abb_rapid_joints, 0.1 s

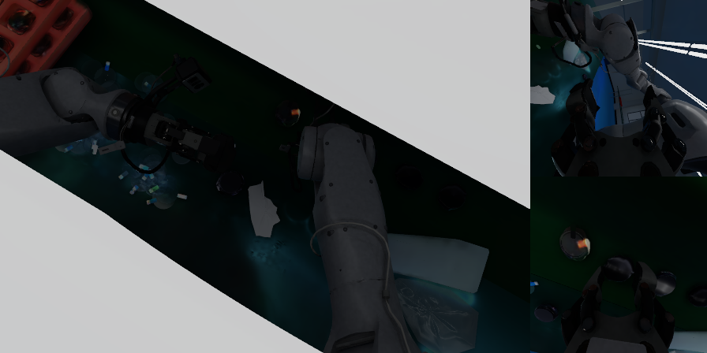R joints -33 -88 27 -42 -43 13 49, 558 -21 17, 39 17 -91, 41 -91 0, 52. L joints 49 -45 -22 -74 -57 -43 -51, 391 83 225, 15 -98 12, -16 9 98, 80. Camera 249 -72 933, 20 11 -97, 51 -86 0
T_ROB_R: MoveAbsJ [-32.8,-88.1,27.5,-42.1,-43.4,12.7,49.4], vmax, fine, tool0;
T_ROB_R: g_MoveTo 51.8;
T_ROB_L: MoveAbsJ [48.9,-45.3,-22.5,-73.9,-57.3,-43.0,-51.3], vmax, fine, tool0;
T_ROB_L: g_MoveTo 80.1;

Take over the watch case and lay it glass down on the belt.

T_ROB_R: MoveAbsJ [-32.7,-88.7,27.4,-40.8,-43.4,12.2,48.8], vmax, fine, tool0;
T_ROB_R: g_MoveTo 30.1;
T_ROB_L: MoveAbsJ [50.1,-45.6,-24.8,-73.6,-57.2,-41.9,-52.6], vmax, fine, tool0;
T_ROB_L: g_MoveTo 81.2;
